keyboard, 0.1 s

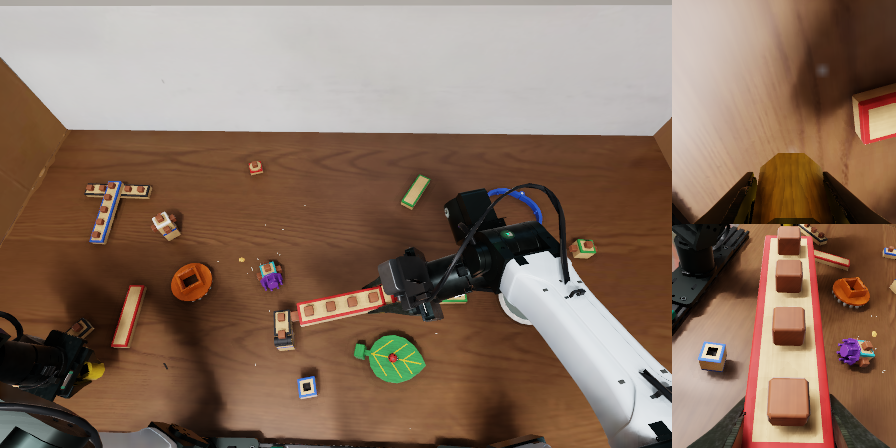R 47 543 173, -88 47 -12, -21 -14 97, 31. L -457 692 94, 10 99 7, 27 -10 96, 29. Camera 754, -2 87 49, 100 2 0

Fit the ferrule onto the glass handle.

R> x31 L> d17 r10 w9 i2 e3 l2 x29
